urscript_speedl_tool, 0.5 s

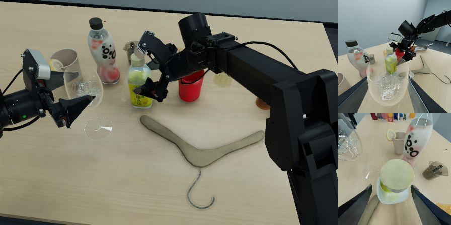R -66 510 505, -81 56 17, 23 3 97, 88. L -191 442 414, 80 15 58, 59 -2 -80, 80. Camera 607, 0 79 61, 100 0 0

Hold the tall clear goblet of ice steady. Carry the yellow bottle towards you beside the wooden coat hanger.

speedl(in_tool([0.022, 0.000, -0.004, 0.00, -0.01, -0.01]), a=5) # right
rq_move(203) # right
speedl(in_tool([-0.006, 0.001, 0.001, 0.00, 0.01, 0.01]), a=5) # left
rq_move(58) # left
